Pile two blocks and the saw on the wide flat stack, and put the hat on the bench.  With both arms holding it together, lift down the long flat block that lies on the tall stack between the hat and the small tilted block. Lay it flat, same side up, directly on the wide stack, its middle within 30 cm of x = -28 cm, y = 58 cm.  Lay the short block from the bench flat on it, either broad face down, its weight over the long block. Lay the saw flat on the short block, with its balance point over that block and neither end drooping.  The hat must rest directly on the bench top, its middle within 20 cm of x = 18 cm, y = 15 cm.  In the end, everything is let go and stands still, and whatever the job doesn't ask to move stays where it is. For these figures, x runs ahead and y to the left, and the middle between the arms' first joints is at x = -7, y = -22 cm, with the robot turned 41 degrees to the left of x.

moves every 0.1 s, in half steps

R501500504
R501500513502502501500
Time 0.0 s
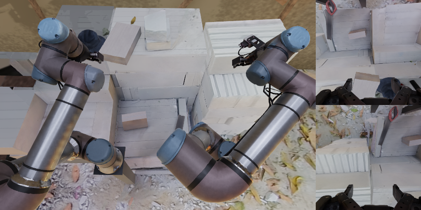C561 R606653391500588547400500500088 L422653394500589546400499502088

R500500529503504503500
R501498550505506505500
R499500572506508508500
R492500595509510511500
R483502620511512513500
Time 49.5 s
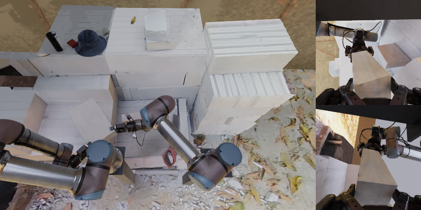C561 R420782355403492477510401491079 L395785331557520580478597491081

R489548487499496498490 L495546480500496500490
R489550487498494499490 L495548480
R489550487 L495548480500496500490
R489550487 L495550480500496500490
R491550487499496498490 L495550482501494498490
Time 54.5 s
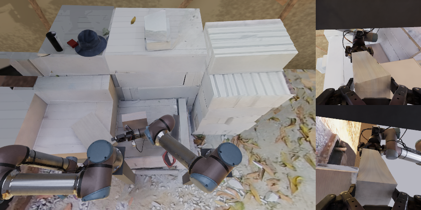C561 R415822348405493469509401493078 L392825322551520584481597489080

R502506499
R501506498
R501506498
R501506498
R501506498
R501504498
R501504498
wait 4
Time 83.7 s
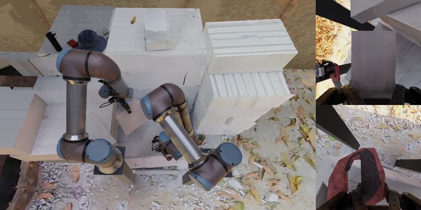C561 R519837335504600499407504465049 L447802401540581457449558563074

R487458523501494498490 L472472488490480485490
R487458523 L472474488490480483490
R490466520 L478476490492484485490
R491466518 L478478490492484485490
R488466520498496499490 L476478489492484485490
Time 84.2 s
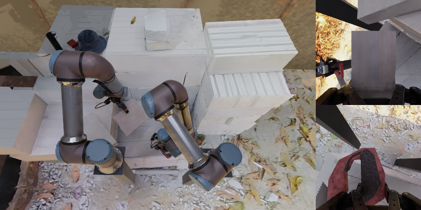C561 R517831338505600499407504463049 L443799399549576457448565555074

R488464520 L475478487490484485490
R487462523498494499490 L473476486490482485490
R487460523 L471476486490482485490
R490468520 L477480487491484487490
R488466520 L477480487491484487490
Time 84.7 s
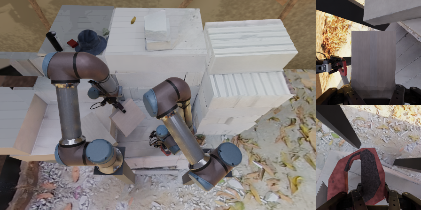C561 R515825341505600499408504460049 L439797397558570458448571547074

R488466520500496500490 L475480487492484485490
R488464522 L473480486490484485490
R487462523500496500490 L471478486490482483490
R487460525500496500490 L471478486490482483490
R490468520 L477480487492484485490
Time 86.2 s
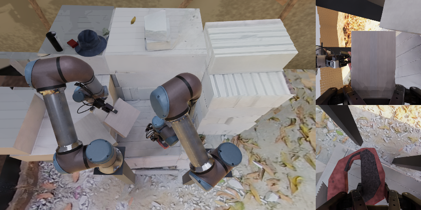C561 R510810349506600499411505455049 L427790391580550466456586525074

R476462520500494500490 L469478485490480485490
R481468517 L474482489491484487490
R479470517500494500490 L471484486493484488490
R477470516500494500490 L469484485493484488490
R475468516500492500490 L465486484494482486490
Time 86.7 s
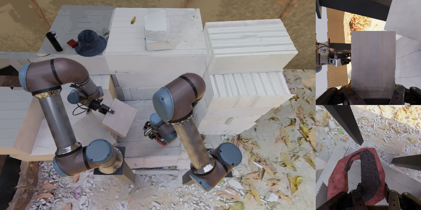C561 R506804352506600499412505452049 L422788389586543472461590516074

R473468515500492500490 L462486481494480486490
R470466517500492500490 L460486481494480486490
R473468515500494500490 L462486481496480486490
R473470513500494500490 L461488483497480489490
R474472511500494500490 L459490482497482489490
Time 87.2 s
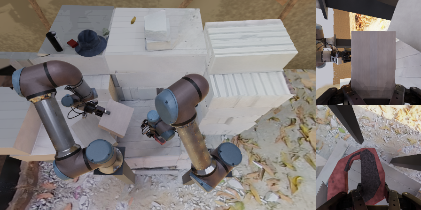C561 R503800354506600499414504449049 L417787386591537478465593511074

R472474511500494500490 L459492482498482491490
R472474511500494500490 L458494480498482491490
R470476510500492500490 L458494480498482491490
R470476510500492500490 L458496480499482489490
R470476510500492500490 L458496480499482489490
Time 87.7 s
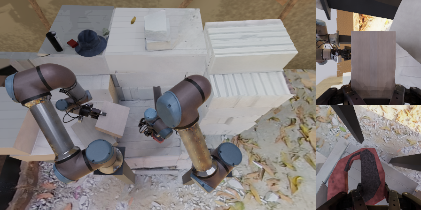C561 R498796355506600499416504446049 L410786383594532487469595506074

R477480508 L467496485498486491490
R478482506 L467496485500486494490
R478482506502496501490 L465496484500486494490
R476482506502494501490 L464496482500484494490
R473482507500494500490 L460498481500482494490
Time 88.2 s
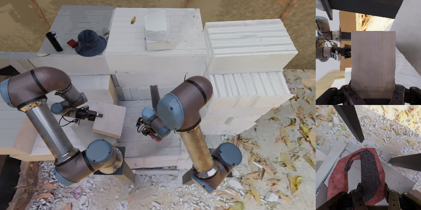C561 R495793355506600500418504444049 L404786380596529494472596504074

R473480507500494500490 L458498480500482492490
R471480507500494500490 L458498480500482492490
R471480507500494500490 L456498479500482492490
R472480505500494500490 L458498480500484494490
R472482505500492500490 L458498480502484494490
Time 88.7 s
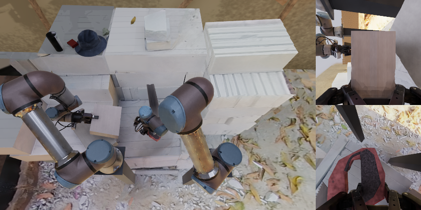C561 R491790356506600500419504441049 L398787377597525503475597502074

R472482505500492500490 L458500480502484494490
R470482504500492500490 L458500480502482494490
R470482504500494500490 L456500479502482492490
R470482504500494500490 L456500479500482492490
R468482504500494500490 L456498479500482492490
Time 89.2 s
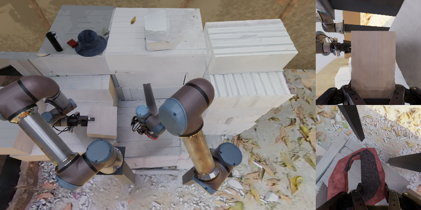C561 R487788356506600500421504438049 L391787374597522511478597501074

R468484504500494500490 L456498479500482492490
R470484504500492500490 L457498482500484494490
R470484504502492501490 L457498482500484494490
R470484504502492501490 L457498482502484494490
R470482502502494501490 L456500479502484494490
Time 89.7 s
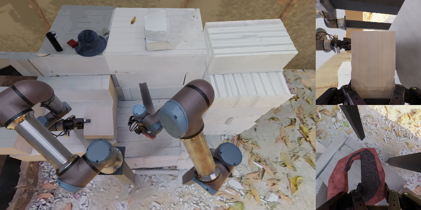C561 R483786356506600500423504436049 L385788371596519518480598499074

R468482502500494500490 L456500479502482492490
R468482502500494500490 L456500479500482492490
R468482504500494500490 L456498479500482492490
R468482504500492500490 L456498479500482492490
R470484504500492500490 L458498480500484494490
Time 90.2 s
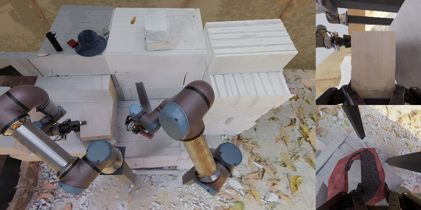C561 R479783356506600500426505433049 L379788368595516527484599498074

R470484504500492500490 L456498479502484494490
R470484504500494500490 L456498479502484494490
R470482504500494500490 L456498479502482494490
R468482504500494500490 L456500479500482494490
R468482502500494500490 L456500479500482492490
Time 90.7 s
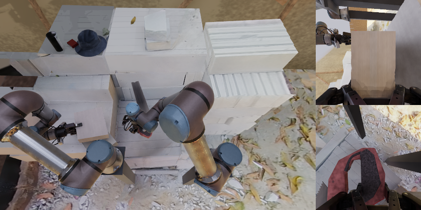C561 R474781357506600501428505431049 L372789365593513535487599498074

R468482502500492500490 L456500479500482492490
R468482502500492500490 L456498479500484492490
R470482502500492500490 L456498479502484492490
R468482504500492500490 L456502479502484494490
R468482504502494501490 L456504479502482494490
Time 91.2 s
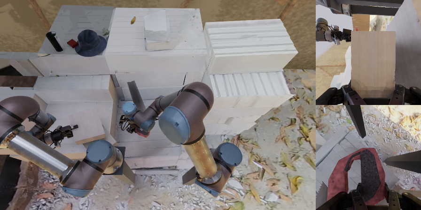C561 R469778356506600501431505428049 L365790362590510543491600497074

R466482503502494501490 L458508480502482492490
R466482503502492501490 L458508480502482492490
R466482503500492500490 L457510482502482492490
R466482503500492500490 L457510482502482492490
R468482504500492500490 L457510482500482492490
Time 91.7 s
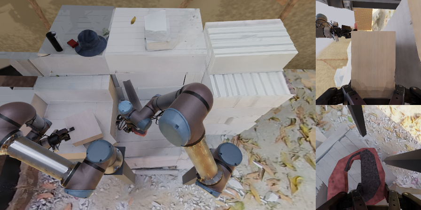C561 R465776357506600501433505425049 L358792359586506551494600498074

R472486503500494500490 L465508484500484494490
R475488501 L469514485502484494490
R473488501500494500490 L471520486502484494490
R470486502500494500490 L472526488502484492490
R470486502500492500490 L472528488502484492490
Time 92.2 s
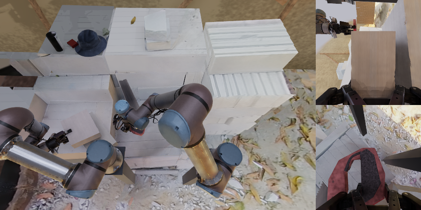C561 R461773357505600502435505424049 L354794357582504557497600498074

R470486502501492498490 L474528489502484492490
R472488503501494498490 L476526489502486492490
R475488501501494498490 L478524490502486494490
R477490502 L479522492502488494490
R479490502500496500490 L481520493502488494490
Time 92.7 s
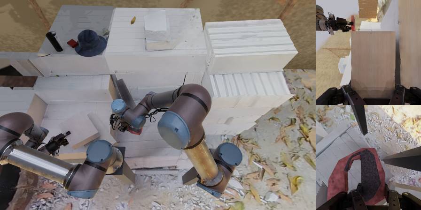C561 R457771357506600502438505422049 L350800355577500564501600499074

R483494501 L485514494501492496490
R485494502498496499490 L489512495501494496490
R483494501 L491510495
R483494501498496499490 L494508498501496498490
R483494501 L494508498
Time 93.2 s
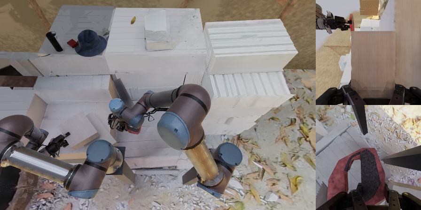C561 R454770357506600502439505421049 L349802354575499566502600499074

R483494501500496500490 L496506499
R485494502 L496506499501496498490
R485494500 L496504499
R487494501500496500490 L496504499
R489496501 L496502499
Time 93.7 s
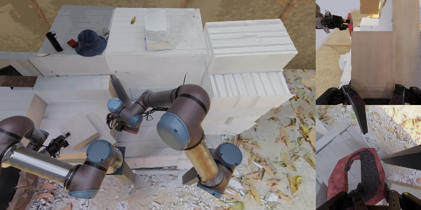C561 R452769357505600502441505420049 L348804354574498567503600500074

R491498502
R493500502 L498502499
R495500503 L498502499
L498502499
L500502500
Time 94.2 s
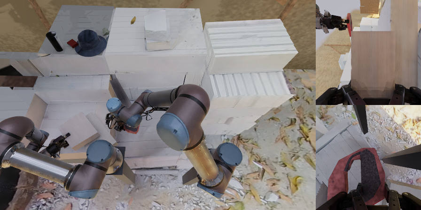C561 R451768357505600502441505419049 L348805354574498567503600500074

L500504500
hold
L500502500
L498502499
L498502499
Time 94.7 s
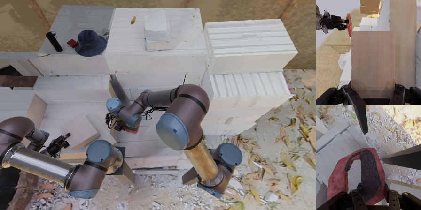C561 R451768357505600502442505419049 L348806354574498567503600500074

L498502499
L500504500
hold
hold
hold
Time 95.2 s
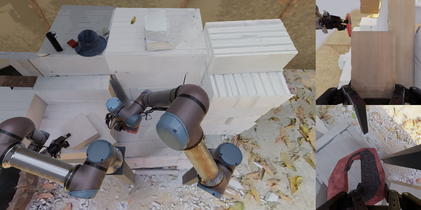C561 R451768357506600502442505419049 L348806354574498567503600500074

hold
hold
L498498499500500500514
L498498499500500500514
L498498499500500500514
L500498500500500500514
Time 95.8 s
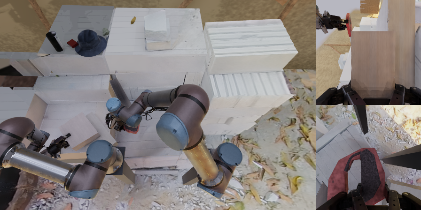C561 R451768357506600502442505419049 L348806354574498567503600500074

L500498500500500500514
hold
hold
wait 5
R492500500500496500490 L490502491
R484502500500492500490 L482502483
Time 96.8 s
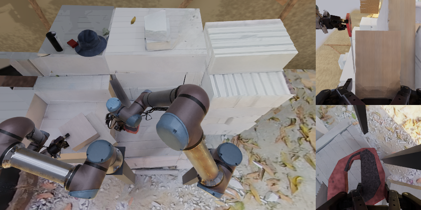C561 R451768357505600502442505419049 L348806354574498567503600500087

R475504499500488500490 L473502476
R469506498500486500490 L469502469
R469508498500484500490 L468504466
R469508498500486500490 L468504466
R468508497498484499490 L467498470
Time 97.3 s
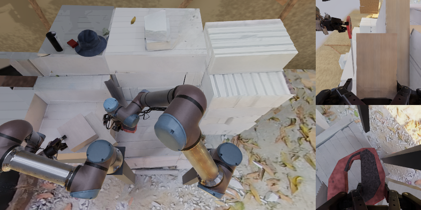C561 R447768357505600502447505415049 L343806350574498567502600500088

R465508499498484499490 L466492472498500501500
R500500500500500500490 L500500500500500500500
R500500500500500500490 L500500500
R506500500 L505500505
R504498499 L505500505
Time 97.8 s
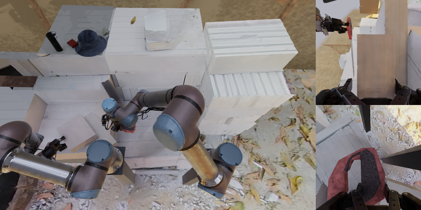C561 R445769357505600502450504414049 L342806349574499567502600500088

R502498501 L505500504
L504500501
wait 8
R489502501500494500490 L499504498
R477504502500490500490 L495508495
R465506501499484502490 L493512494
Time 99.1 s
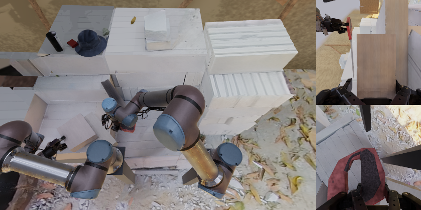C561 R445768357504600503450504413049 L342806349574498567502600500088

R457510498498480501490 L492514492
R464508496498484501490 L492512492
R461508498498482501490 L489510489
R459508497498482499490 L485508486
R455508496500480500490 L482506483
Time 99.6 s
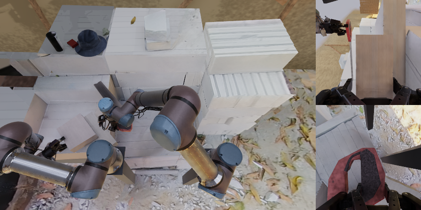C561 R439769358503600502459503409049 L341807348574498567502600500088

R453508497500478500490 L481506480
R451510497499478502490 L479504478
R451510497498478501490 L479504478
R449510496498478501490 L475498477498500501500
R449510496498478501490 L472494475497500503500
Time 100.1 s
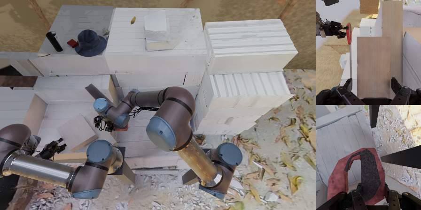C561 R432770358503600502468503405049 L338807346574498567502600500088

R449508496498478501490 L468488474495500505500
R449508496498478501490 L463484475494500507500
R449508496499478502490 L461480477494500507500
R449510496499478502490 L461480475493500509500
R451510497499478502490 L466474482493500509500
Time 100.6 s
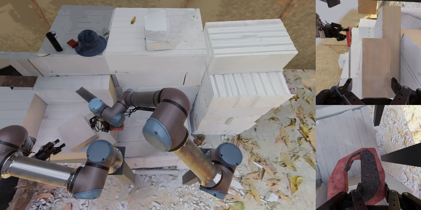C561 R424771357501600502480502402049 L333805342574502567500600497088

R454510495498478499490 L468468487490500512500
R455508496498480499490 L473462492490500512500
R457508496498480499490 L478458498488500513500
R457508496498480501490 L479458500488500513500
R457508496499480502490 L479456500488500513500
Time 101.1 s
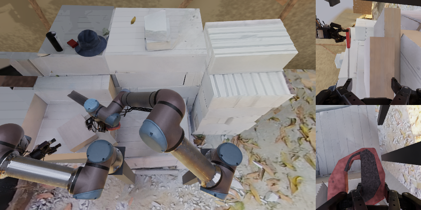C561 R417772357501600501490501400049 L329799341574510567494599492088

R457508496499480502490 L481456501488500513500
R466508495500484500490 L483466501490500512500
R466508495498486499490 L485466502490500512500
R466508495498486499490 L485464502490500512500
R464508496498484499490 L484462504490500512500
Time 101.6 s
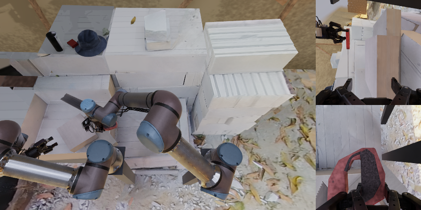C561 R412773357500600501499501400049 L327793342573518566488598487088

R462508496498482501490 L482458503490500514500
R459508497499482502490 L482456503490500514500
R459510497499482502490 L482456503488500513500
R457510496499482502490 L482456503488500513500
R466508497498484499490 L484464504490500512500
